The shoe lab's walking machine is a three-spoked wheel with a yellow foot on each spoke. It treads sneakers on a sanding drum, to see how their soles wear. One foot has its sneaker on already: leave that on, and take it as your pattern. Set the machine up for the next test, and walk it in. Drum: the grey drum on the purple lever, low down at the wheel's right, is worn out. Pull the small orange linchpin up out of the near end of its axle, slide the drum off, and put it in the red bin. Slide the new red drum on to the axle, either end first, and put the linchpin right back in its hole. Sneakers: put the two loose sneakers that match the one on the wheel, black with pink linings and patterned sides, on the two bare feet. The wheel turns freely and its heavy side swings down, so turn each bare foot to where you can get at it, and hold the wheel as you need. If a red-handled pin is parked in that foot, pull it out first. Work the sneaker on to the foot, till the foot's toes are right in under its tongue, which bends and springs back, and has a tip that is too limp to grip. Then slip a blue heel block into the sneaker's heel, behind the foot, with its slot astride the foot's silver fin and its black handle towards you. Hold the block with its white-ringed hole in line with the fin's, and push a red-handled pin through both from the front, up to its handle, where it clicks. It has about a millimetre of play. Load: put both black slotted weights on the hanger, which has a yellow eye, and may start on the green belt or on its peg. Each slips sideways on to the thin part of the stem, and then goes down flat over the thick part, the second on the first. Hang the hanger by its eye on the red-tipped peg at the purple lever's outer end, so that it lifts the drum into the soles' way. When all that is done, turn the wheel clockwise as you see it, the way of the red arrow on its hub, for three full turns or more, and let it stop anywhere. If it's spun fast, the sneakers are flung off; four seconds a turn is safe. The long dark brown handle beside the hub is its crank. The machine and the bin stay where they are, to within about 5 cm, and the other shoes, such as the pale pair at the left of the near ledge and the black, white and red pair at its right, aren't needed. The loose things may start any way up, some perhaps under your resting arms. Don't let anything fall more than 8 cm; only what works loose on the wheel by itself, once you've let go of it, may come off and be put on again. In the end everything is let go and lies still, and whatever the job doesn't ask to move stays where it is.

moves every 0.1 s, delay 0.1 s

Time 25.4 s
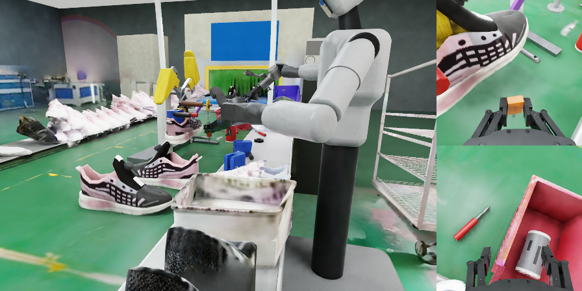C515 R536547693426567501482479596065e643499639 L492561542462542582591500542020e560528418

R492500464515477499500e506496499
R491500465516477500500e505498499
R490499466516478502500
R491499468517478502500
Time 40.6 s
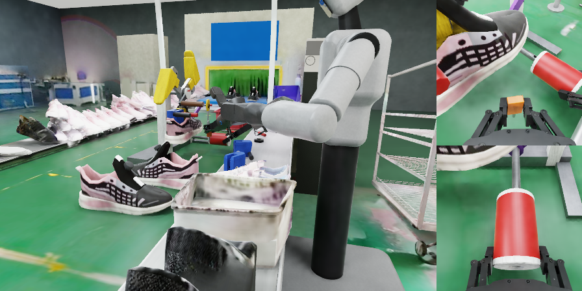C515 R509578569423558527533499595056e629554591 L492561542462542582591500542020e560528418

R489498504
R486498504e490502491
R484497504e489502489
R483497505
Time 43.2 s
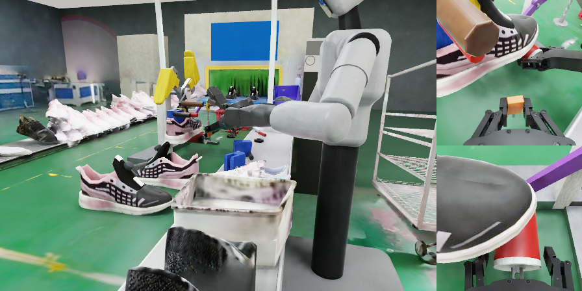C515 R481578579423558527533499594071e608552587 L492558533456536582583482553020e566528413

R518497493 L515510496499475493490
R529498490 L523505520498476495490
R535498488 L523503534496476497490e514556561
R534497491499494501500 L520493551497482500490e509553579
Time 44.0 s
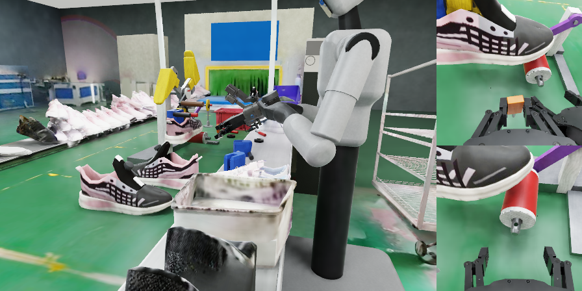C515 R500573575415551509513504599071e629550601 L499558554422543545543484589020e572551449

R522499520501478510500 L478498555493507507490e478489546
R522500520501478511500 L477506545492507506490
R522501522501479511500e526469525 L479509538492507505490
R520504520501483509500e517479514 L487511519495503503490
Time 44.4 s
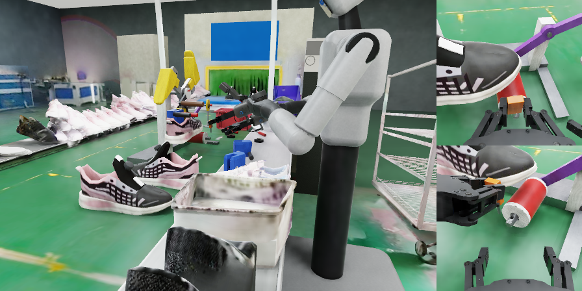C515 R508570582409534478478504597071e643535620 L491558575423541548552496586020e564548466

R516504518500486509500 L495510505
R512504513500490506500 L500507501
R508505512501494503500 L501503501
R505502505501496502500 Le494496497
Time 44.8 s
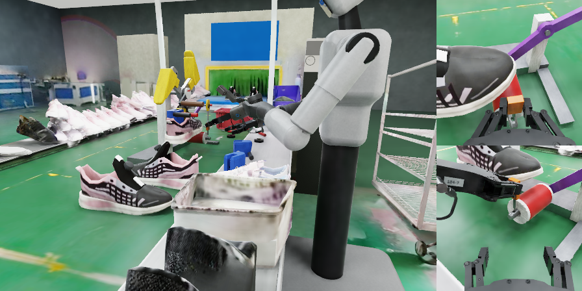C515 R513570587411523460459501591071e647529624 L488561578422541548553500585020e561546469

R502502504 Le494496497
L497499498
L498500498
L498500498
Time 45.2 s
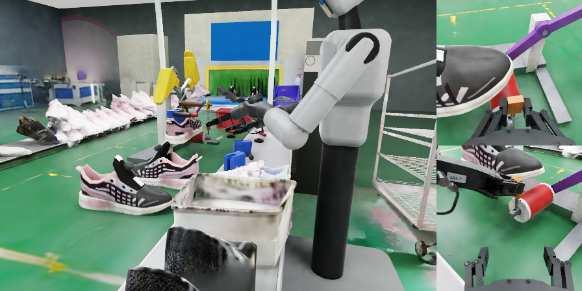C515 R514571588412522458457500590071e647529625 L489561578423541549553500585020e560545469

L498500498
L498500498
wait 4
L501502499500496500490
L501504499500492501490
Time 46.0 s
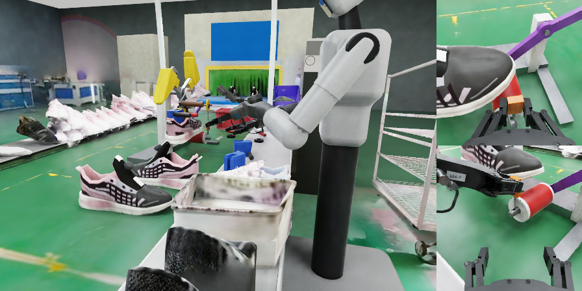C515 R514571588412522458457500590071e647529625 L488561577422541547552500586020e560545469

L503507502500496500490
L503509502
L501509501
L501509500e494497498
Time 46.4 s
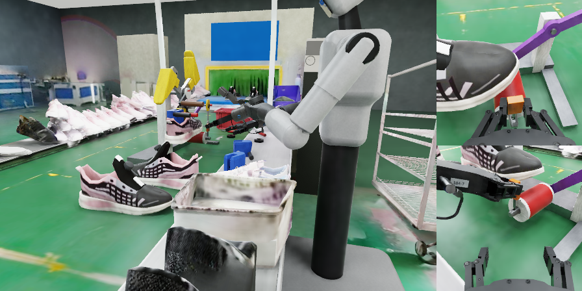C515 R514571588412522458457500590071e647529625 L488563577419540543547500588020e561546471

L501506500e494496498
L500502501
L501501500
hold
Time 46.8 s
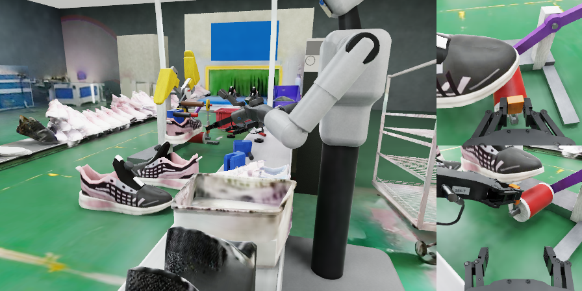C515 R514571588412522458457500590071e647529625 L489565577419540543547501588020e560545471

hold
L500508501
L500516501
L501513500
L501505500
hold
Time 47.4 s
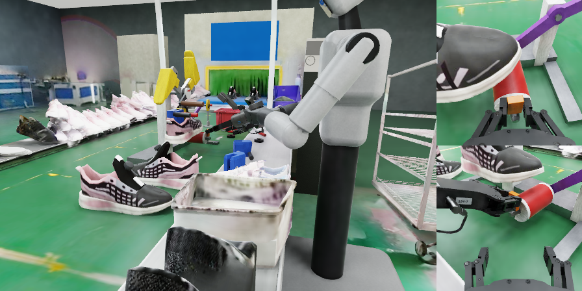C515 R514571588412522458457500590071e647529625 L488568577419540543547500588020e560545471

hold
L501501501500500500514
L501501501500500500513
L501501500500500500511
hold
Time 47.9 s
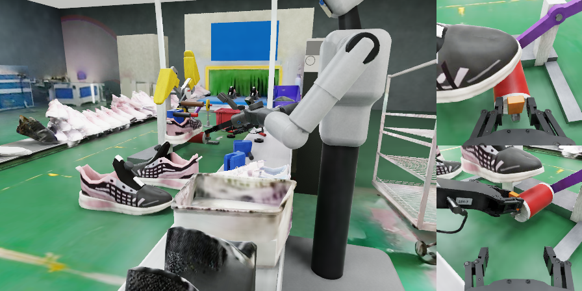C515 R514571588412522458457500590071e647529625 L488569577419540543547501588031e561545470

L509496497
L516492493
L525489487
L531486483
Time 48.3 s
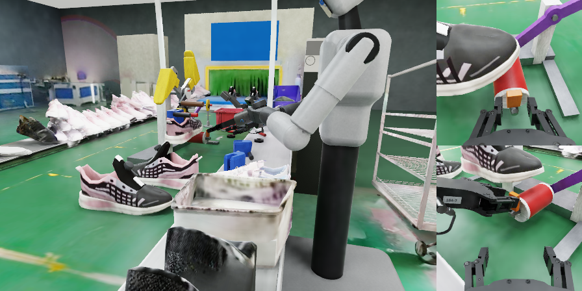C515 R514571588412522458457500590071e647529625 L493566575419540543547501588032e561546467

L521485478495509503500
L507486473490517506500
L492486466488520508500
L490484467487522509500
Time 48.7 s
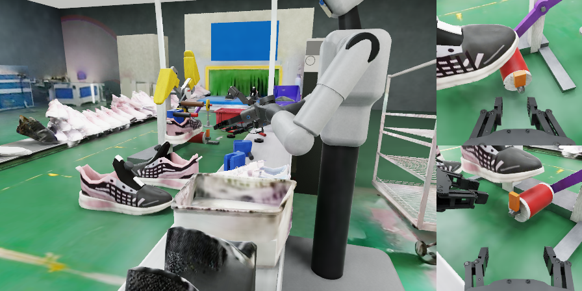C515 R514571588412522458457500590071e647529625 L499561566425541552561511579032e559544452

L488485463486521510500
L490486462485521511500
L492489460485521511500
L493491459485521511500
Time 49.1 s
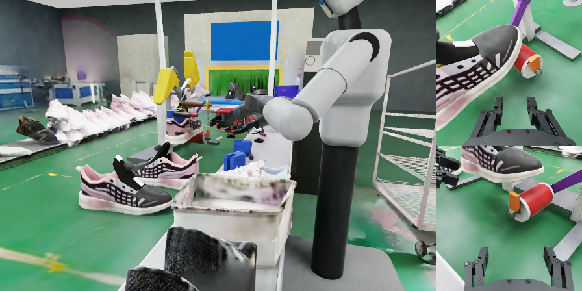C515 R514571588412522458457500590071e647528625 L497557552439544566579534550032e551528429

R501495486501500495500 L493493459485521511505e505457457
R502490472503500491500 L493493459485520511505e509462463
R503479453503498489500 L493494459485520510500
R504477444503497486500 L493494460485520511500
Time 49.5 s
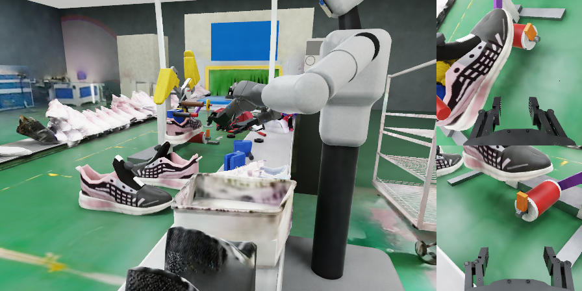C515 R514569582414533460458501591071e646528626 L496554536455552573583553513037e552510412

R502472439501495487500 L490495459485519511500
R500471438499494488500 L490496460485520510500
R498473438498494490495e463532476 L488496462485520511500
R497474438497493491495e458533470 L487496463485519511500
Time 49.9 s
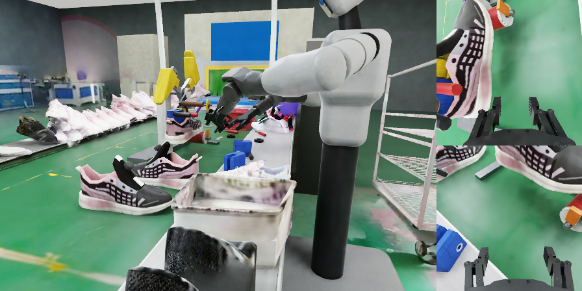C515 R516561559426551457454508589070e636533623 L495553520470562572572564474037e556499404

R497478438498493493494 L487495465485519510500
R497481439500493495500 L486494466485519510500
R500489436502492495500 L485494469485520510500e495500504
R501493437505491496500e453510464 L484495470485520510500e492502507
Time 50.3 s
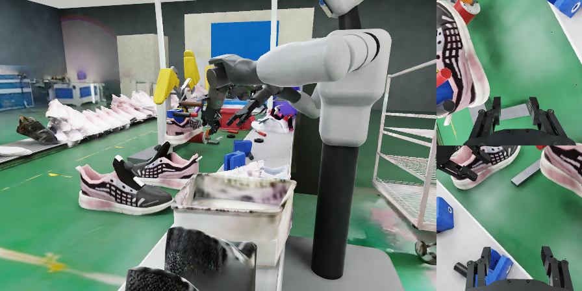C515 R515554535436559451448513584064e618544609 L491552506482575564549563440037e556495403

R504500436507491496500e451499474 L484494474485519510500
R505504437509491497500 L484494475485519510500
R509511439511490497500 L483492478485520510500
R510513440511490498500 L482493478484520510500
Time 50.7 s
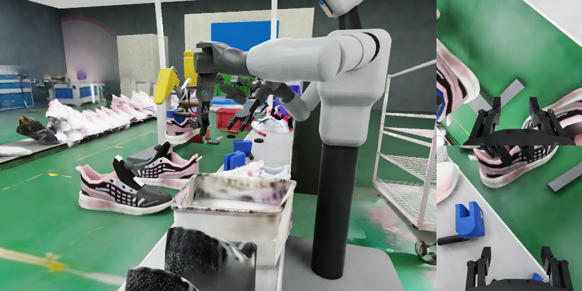C515 R516554510445568451439508579064e599544597 L486551493488586549519551416037e553494406

R510515448510491498500 L483493479483519510500
R510515455507492497500e471487476 L484494480483518510500
R507512470505494497500e478487486 L485494481483518510500
R505509480504496499500 L486495482482518511500e491485508
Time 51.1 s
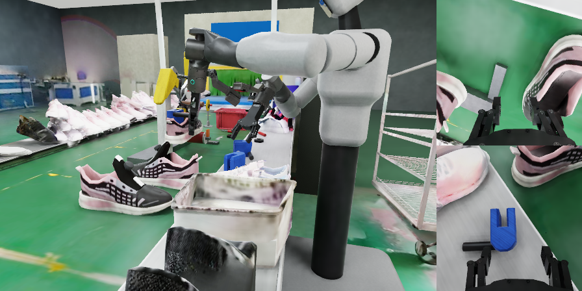C515 R520560490453575454431501572064e586539587 L480550483486595529487527405037e547492411

R502505490 L488495485484515510500e494483506
R503502495e489488505 L490495487487513508500
Re487484511 L493496492491510506500
L496498496494507504500
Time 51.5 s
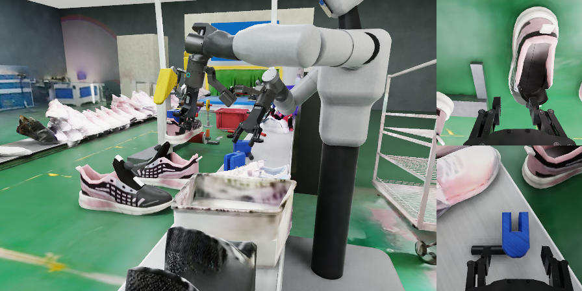C515 R521561486454576454429500571064e582536586 L475548476478597512465503406037e545487413

L498498500497503502500e499491501
R502501499e496495502 L500499502e499491501
Re496495502
hold
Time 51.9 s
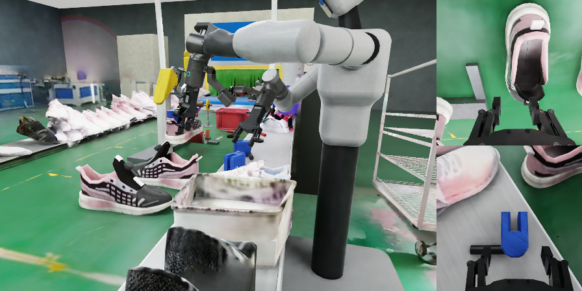C515 R521561487454576454429500571064e580533588 L475548475476597509461499408037e545485414

hold
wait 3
R498506498 L497507502
R496513496 L495515503
R494520494e490488502 L493525503
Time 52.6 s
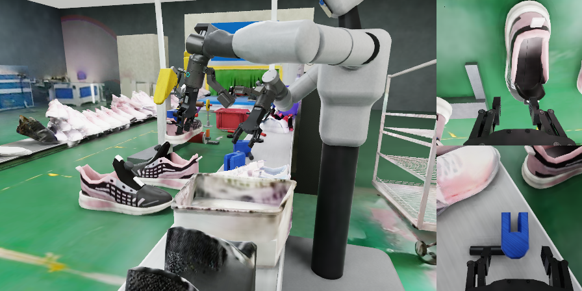C515 R520563486454576454429500570064e579532588 L474549476476597509461498408037e544486414

R493523491e487485501 L491531503501500499500
R491524494 L493533504e495508507
R492523494 L494533504502499498500e496506507
R495518494 L496530501
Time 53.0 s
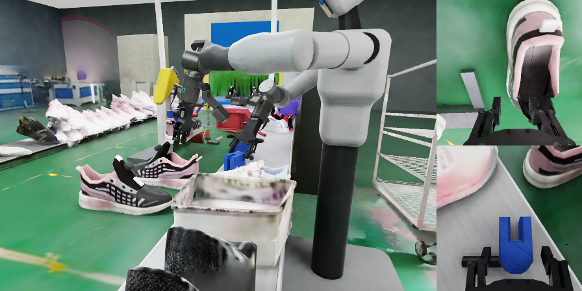C515 R517571483454576454429500570064e576529588 L470561477476596510461500408037e543491417

R496513496 L499530499
R498507497500500499460e494492499 L501525500
R500503499500500499460e493491501 L501518500
R499499500501499500460 L500509500500500500464
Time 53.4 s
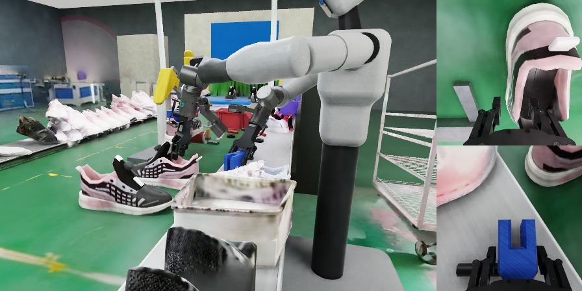C515 R516576481455577454429500571048e575528587 L469571477476597510461500408037e542494418

R500500500500500500460 L500503500500500500464e499495501
R499500499500500500460 L500501501500500500477e499494501
R500500499500500500460
hold
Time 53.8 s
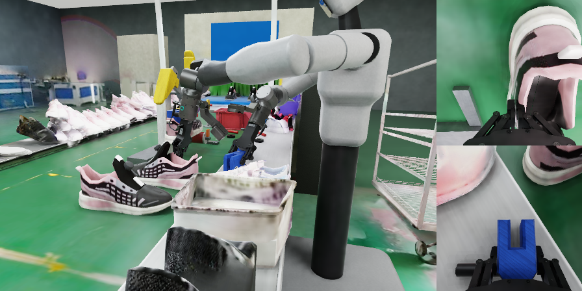C515 R516576482455577455429500570044e574526587 L469573478477597510461501408003e541493419

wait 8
R500490500 L500491499
R500480500 L500482499
R497473509493504498490 L501476505500495500498
R495472519486508496490 L503475510500490501498
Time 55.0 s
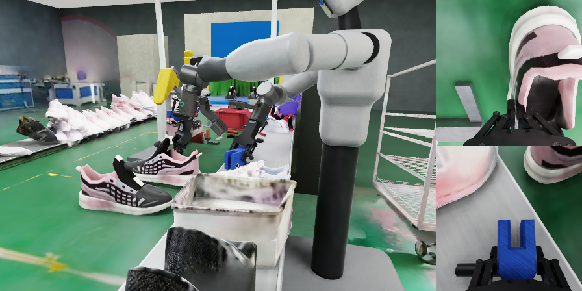C515 R517571482456577454429502571044e575527588 L469569478477597510463501407003e541491419

R493479532481512493490 L509479517500485501498
R495482534478512492490 L514483521501482501498
R495484538478512490490 L524489519500484501498
R495484537478512489490 L532493515500486500498e501485498
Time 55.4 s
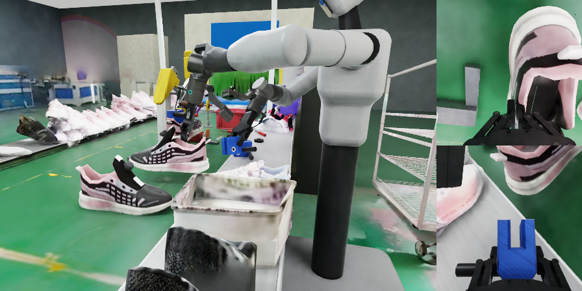C515 R515563494456567441443530576044e584530602 L474561484474597504487501401003e540487420

R493483537478512489490 L540497511500489499498e504484494
R494484538478511488490 L542497504499490501498
R494483538478509487490 L545500504500492500498
R493483539479509487490 L547501506500494500498
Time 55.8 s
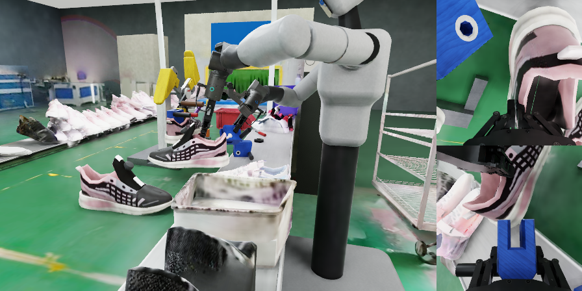C515 R513556508457554427462563568044e597532613 L490559489474597499505501400003e541483418

R492485540479508486490e526504511 L546501506500496500498e505491494
R493485539479507485490e523504508 L547502507e503488496
R493487535482506487490 L544500506500499500498
R493489531485505489490 L545501506
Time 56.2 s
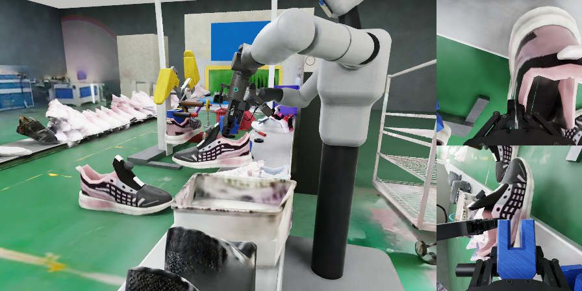C515 R511550522460539417484587548044e606532618 L508560492474597498512501401003e543480416

R495492522489504491490 L540501505
R496495517492503494490 L535501505500500500498e498487506
R498497508496501498490 L525500504e497486507
R498499505 L517500503
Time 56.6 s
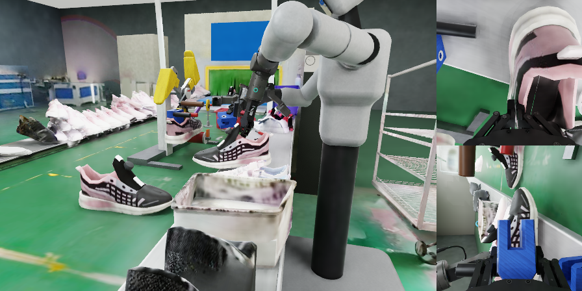C515 R510547530460531414497594535044e609532620 L525560494475597497514501401003e543477417

R500498502 L508500502
R499498501 L504500501
R499498501
R499498501
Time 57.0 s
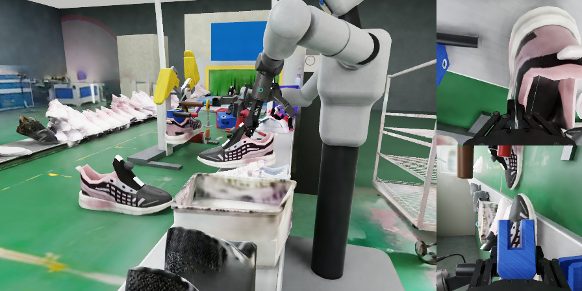C515 R510547530460531414497594535044e609532620 L527560494474597498513501401003e542476418

R499498501
R500498501
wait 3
L500508500
L500516500
L501517499
L500513499e497489507
L500507500e498487506
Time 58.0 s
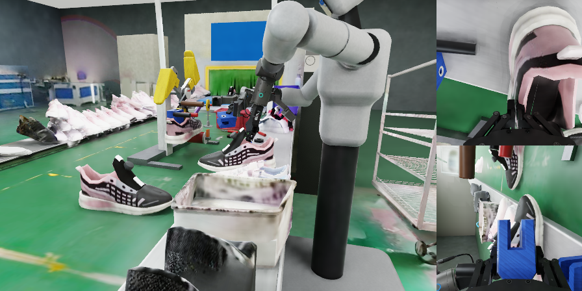C515 R510547531460530413497594535044e609531621 L527565494475597498513502401003e542476419

L497500498
hold
hold
hold
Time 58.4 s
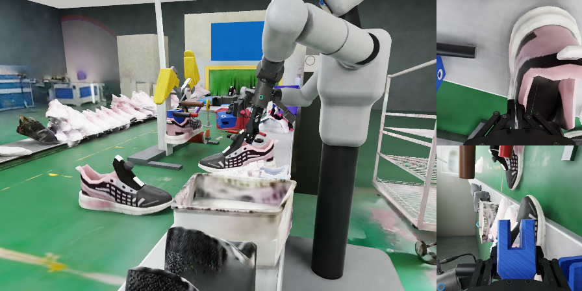C515 R510547531460530414497594534044e609531621 L527566494474597498513501401003e541474420

L499500500500500500524
L499500500500500500524
L500501500500500500518
hold
hold
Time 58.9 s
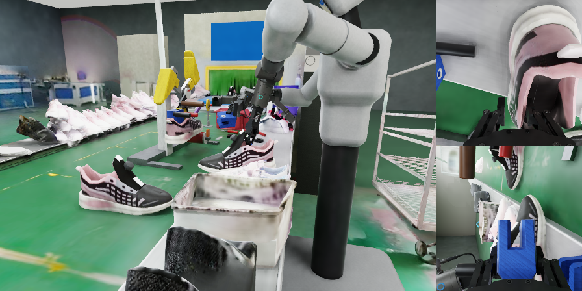C515 R510547531460530414497594534044e609531621 L527566494474597498513501401026e541473420

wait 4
L500490500
L500480500
L500466501
L502457501e512474494
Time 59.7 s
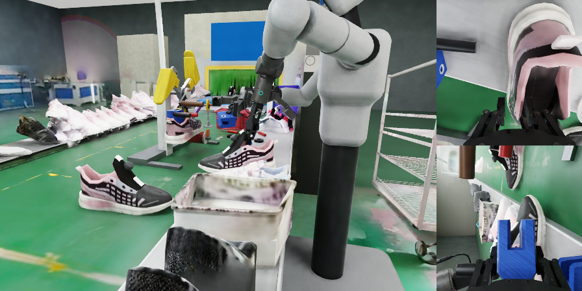C515 R510547531460530414497594534044e609531621 L527561494475597497513501401026e543472418

L493457497506508500500e527480474
L483460492510516500500
L478468486513518500500
L473474485515519502500
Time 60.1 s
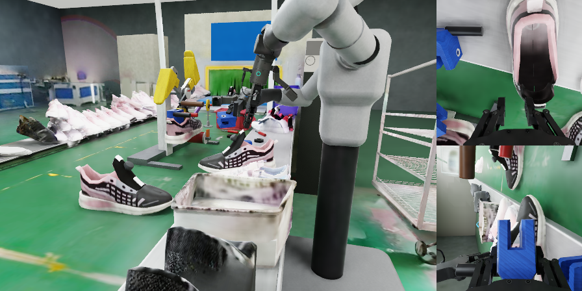C515 R510547531460530414497594534044e609532620 L525546492478597510496510401026e554469408

Re500505495 L470485485516518506506
Re500506495 L469493486517518510506
L472500490515518511506
L472504494513517512500
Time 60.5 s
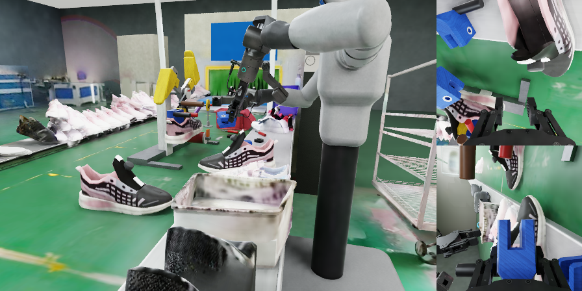C515 R510547531460530414497594534044e610533620 L512540487474588539463528411031e570480394

L475504503510518514500
L477503509508518514500
R497502491 L485496518505519514500
R493503482 L490491524502521514500
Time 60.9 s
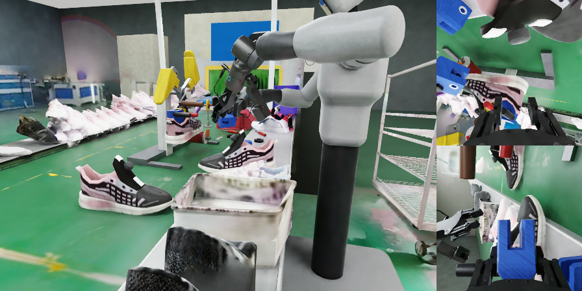C515 R509547530460530414497594534044e609533619 L501540490469575559434528430033e575484392

R490503472 L504485523501523514500
R488504467 L515482518501523513500
R490504468e485513476 L526482506503520512500
R491503473e488512477 L531485495504516511500
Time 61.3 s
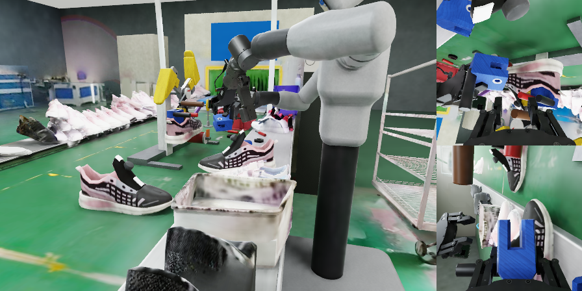C515 R506548519460530414496594535044e604536613 L504534498477568569410512457033e573483393

R493502482 L526490493504511507500
R494502488 L519492495503508505500
R497502494 L509495497502503503500
R499500497 L502497499
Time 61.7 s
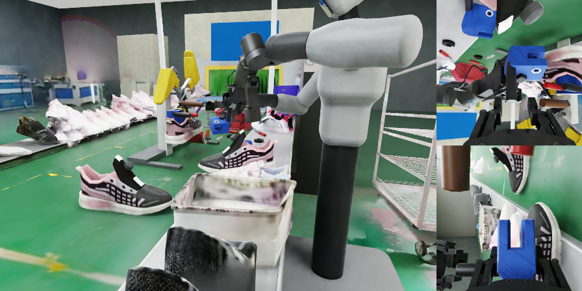C515 R503549512460530413497594534044e600539606 L514531495482563575404505473033e582488390

L499498500
L499498500
hold
hold
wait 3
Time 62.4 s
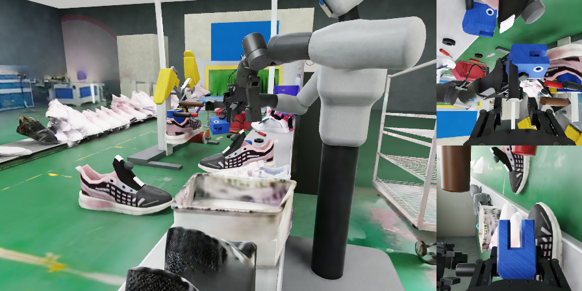C515 R503549512460530414497594534044e600539606 L514531495481563576404505472033e583488390

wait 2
L499505507
L498511513
L499518518
L498521521
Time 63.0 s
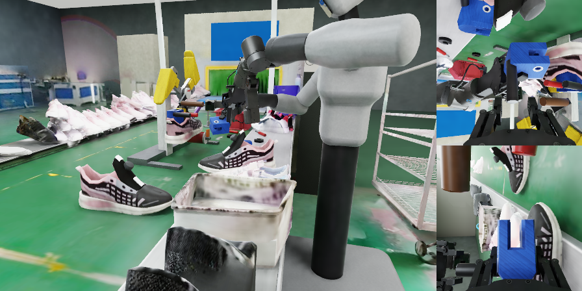C515 R503549512460530414497594534044e600539606 L513533499480562576404504472033e580487390

L498520519
L499518516
L499514512
L500511509
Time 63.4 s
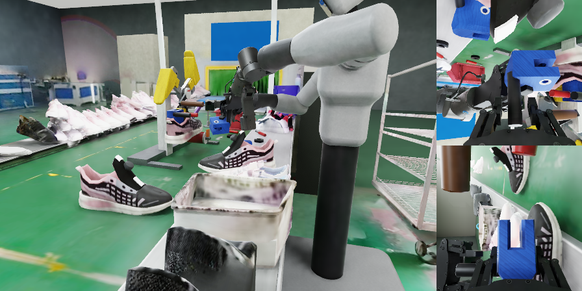C515 R503549512460530414497594534044e600539606 L511539506480562576404504472033e572483393

L500507504499501499467
L501504501499501499467
L501503500499501499480
L501503500499500499484
